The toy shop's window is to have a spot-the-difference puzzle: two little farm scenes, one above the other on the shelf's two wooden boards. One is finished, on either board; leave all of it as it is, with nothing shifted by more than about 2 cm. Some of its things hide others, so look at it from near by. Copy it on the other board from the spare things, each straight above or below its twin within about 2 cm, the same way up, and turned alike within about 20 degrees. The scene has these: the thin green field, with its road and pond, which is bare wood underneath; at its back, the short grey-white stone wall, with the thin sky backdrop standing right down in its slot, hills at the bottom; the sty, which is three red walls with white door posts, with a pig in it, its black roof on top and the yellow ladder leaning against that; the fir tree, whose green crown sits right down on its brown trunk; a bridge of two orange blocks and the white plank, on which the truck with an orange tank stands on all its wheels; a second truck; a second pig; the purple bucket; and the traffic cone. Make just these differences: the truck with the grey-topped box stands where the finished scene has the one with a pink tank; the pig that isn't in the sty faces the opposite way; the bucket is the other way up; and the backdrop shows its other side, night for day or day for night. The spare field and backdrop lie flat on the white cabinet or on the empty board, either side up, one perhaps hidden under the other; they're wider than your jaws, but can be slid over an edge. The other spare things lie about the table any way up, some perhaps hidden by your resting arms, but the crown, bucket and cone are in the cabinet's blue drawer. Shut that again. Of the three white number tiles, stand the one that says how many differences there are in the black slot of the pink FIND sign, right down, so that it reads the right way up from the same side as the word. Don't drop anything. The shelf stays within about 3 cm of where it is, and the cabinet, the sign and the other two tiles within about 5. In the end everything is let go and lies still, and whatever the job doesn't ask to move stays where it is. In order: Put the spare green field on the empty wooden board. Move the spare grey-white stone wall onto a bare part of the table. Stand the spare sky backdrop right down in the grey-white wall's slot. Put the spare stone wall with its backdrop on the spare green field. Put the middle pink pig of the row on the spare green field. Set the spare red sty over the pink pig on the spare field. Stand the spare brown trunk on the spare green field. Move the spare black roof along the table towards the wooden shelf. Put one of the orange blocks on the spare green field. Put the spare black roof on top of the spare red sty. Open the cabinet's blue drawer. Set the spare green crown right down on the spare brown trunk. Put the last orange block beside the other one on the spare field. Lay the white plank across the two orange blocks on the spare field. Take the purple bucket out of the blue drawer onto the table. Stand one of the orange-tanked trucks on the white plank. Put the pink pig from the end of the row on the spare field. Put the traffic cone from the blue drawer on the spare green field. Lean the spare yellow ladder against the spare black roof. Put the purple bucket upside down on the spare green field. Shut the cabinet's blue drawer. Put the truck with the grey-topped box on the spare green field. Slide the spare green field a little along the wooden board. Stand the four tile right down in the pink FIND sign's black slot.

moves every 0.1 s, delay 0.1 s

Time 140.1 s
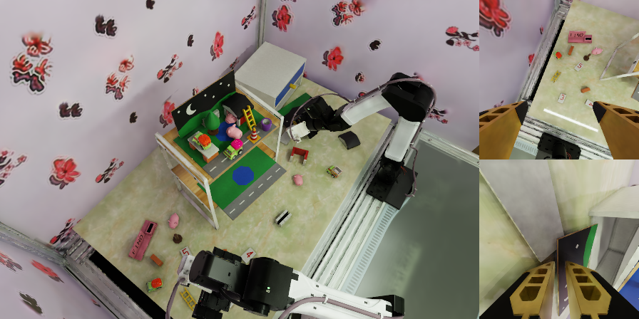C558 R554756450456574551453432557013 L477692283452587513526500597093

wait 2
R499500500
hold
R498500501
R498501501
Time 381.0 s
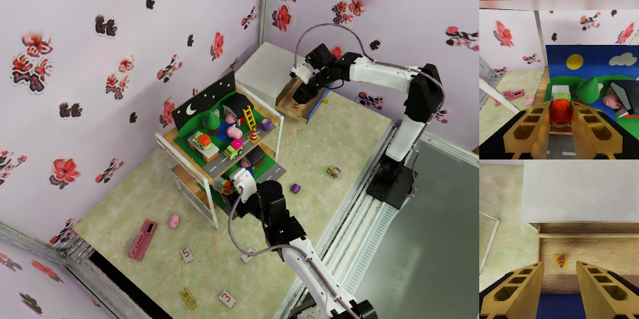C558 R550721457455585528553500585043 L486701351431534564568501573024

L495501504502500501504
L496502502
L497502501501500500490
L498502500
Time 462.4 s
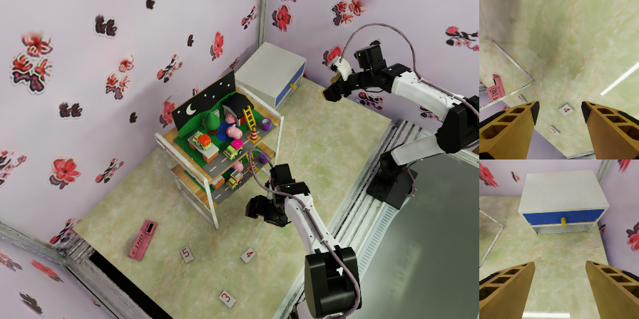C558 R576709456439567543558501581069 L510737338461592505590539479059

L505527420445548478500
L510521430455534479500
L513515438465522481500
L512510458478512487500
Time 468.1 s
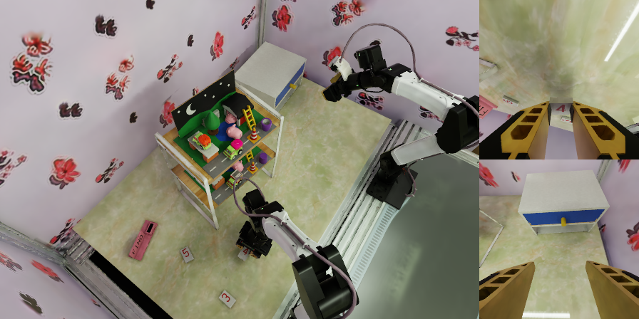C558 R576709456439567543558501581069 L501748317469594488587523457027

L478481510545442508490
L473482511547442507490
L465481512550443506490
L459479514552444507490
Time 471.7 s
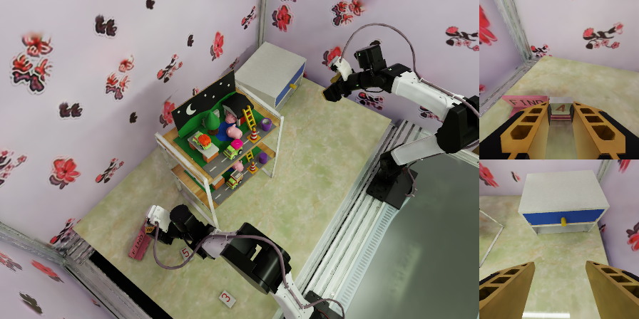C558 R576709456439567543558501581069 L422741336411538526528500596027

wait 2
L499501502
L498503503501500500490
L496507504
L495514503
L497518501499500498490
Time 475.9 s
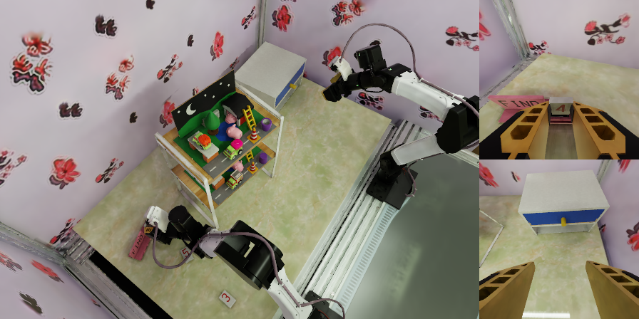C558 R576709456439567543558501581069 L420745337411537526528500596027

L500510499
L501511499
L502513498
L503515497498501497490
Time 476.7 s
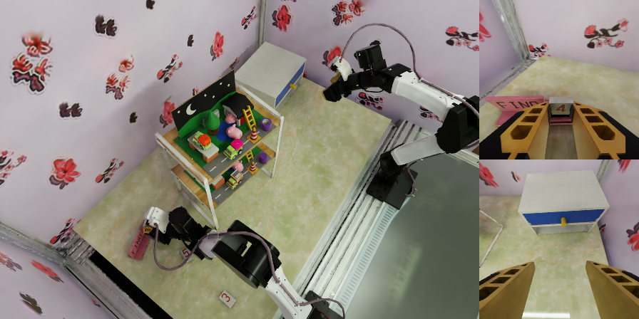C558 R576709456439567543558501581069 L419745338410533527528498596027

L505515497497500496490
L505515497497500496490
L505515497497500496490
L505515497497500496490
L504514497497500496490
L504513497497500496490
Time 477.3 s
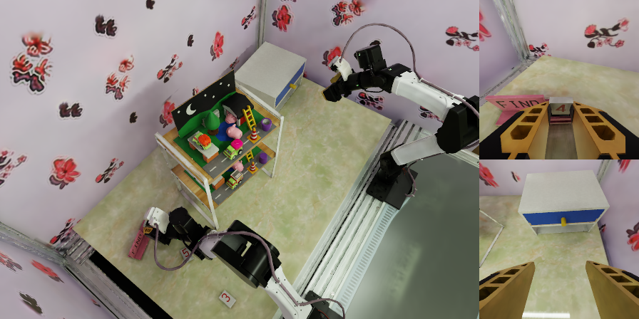C558 R576709456439567543558501581069 L419747337410534526528499596027

L502506499498501498490
L500500500500500500490
hold
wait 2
L500500500500500500522
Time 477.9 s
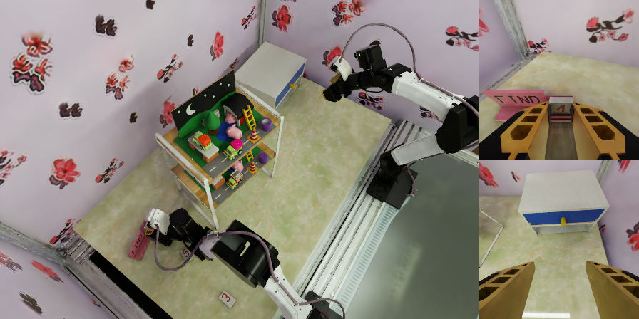C558 R576709456439567543558501581069 L420748337410535526528499596027

L500500500500500500522
L500499500500500500515
L497490503502500503500
L495484504503500504500
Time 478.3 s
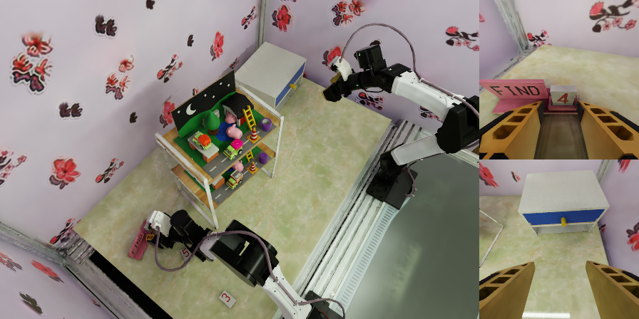C558 R576709456439567543558501581069 L421752336412539525528501596047

L496485504503500504500
L496485504503500504500
L496485504503500504500
L504486502502500502500
L513487499500499499500
L521483497
L525479494
L529477497499501499500
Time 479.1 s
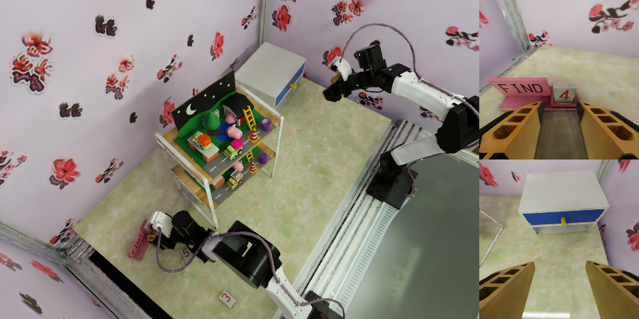C558 R576709456439567543558501581069 L424750335412540525528501596047

L532479498498504498500
L533474489498506496500
L532467483498509494500
L536456479499513495500
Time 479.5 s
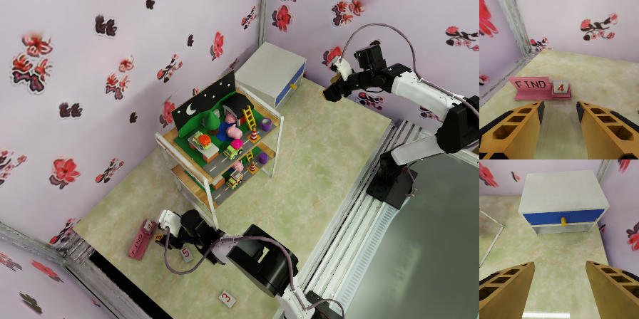C558 R576709456439567543558501581069 L432742333413540529531500595047

L540450477500516496500
L547455473500517496509
L554462474499518495509
L561474477498520495511
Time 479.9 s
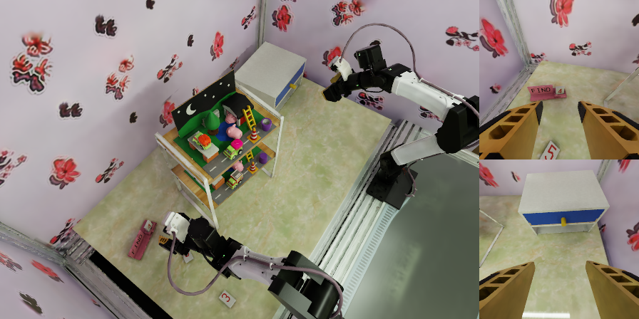C558 R576709456439567543558501581069 L443721326416536541543496590054

L565482477498520495506
L568493479498521496509
L570498481499521496506
L572504487499523498506
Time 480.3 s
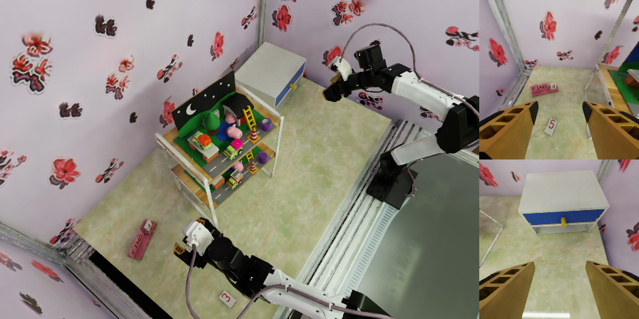C558 R576709456439567543558501581069 L461708317423532556557494582066

L574507492500524500500
L571503506502528506500
L567497518505530512500
L551502522503526509500
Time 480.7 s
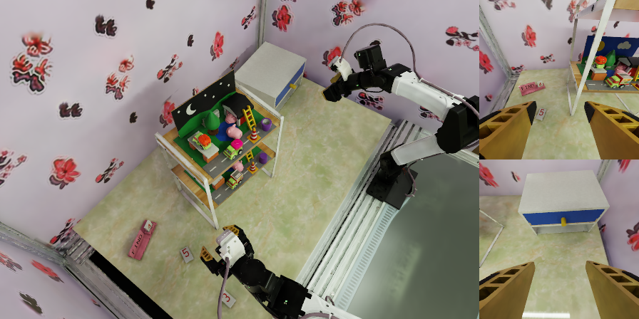C558 R576709456439567543558501581069 L481703314435522573574496567070

L537506522501521506500
L519500515500513504500
L507499509500506503500
L503499505500503502500
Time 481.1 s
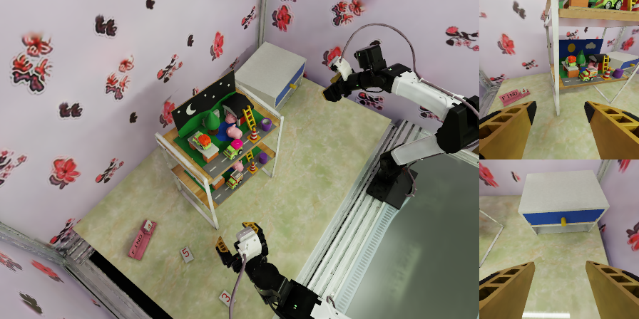C558 R576709456439567543558501581069 L491703319448517583585499553070

L502499504500503502500
L503498504500503502500
L503498503500503502500
L503498503
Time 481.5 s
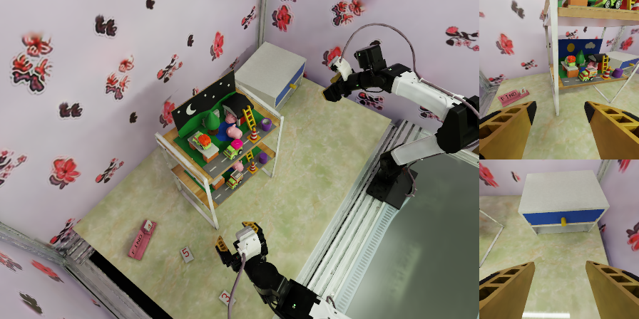C558 R576709456439567543558501581069 L491703319448517584585499553070

L503498503
L502498502
L502499502
L502500501
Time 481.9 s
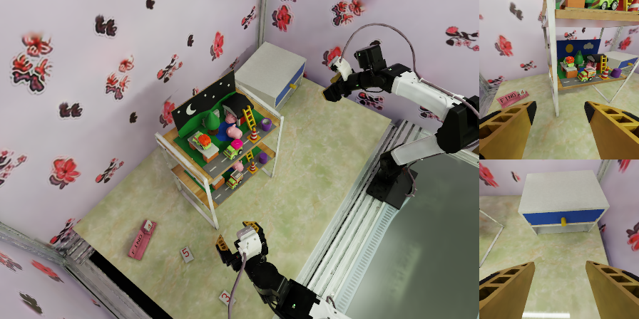C558 R576709456439567543558501581069 L491703320449516585586501551070

hold
hold
hold
hold
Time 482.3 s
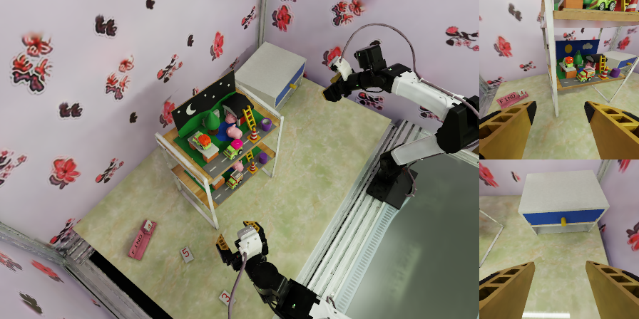C558 R576709456439567543558501581069 L492702320450516585586501551070

hold
hold
hold
hold
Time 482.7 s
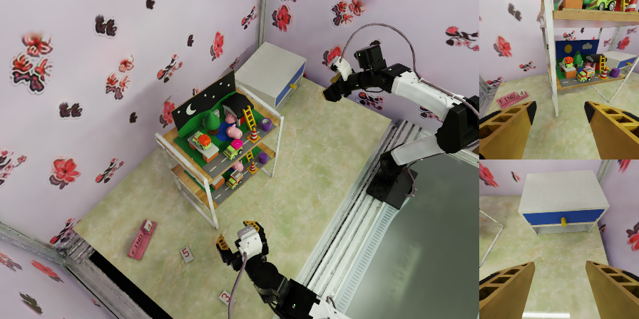C558 R576709456439567543558501581069 L492702320450516585586501551070

hold
hold
hold
hold
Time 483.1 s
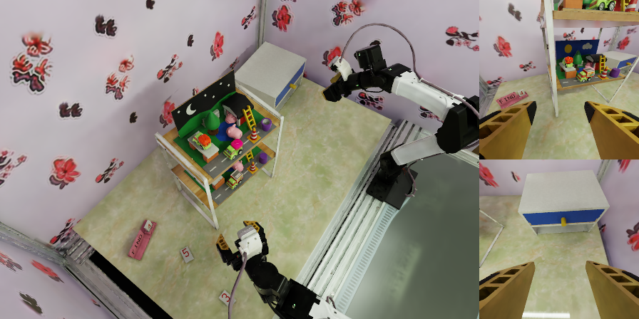C558 R576709456439567543558501581069 L492702320450516585586501551070

done
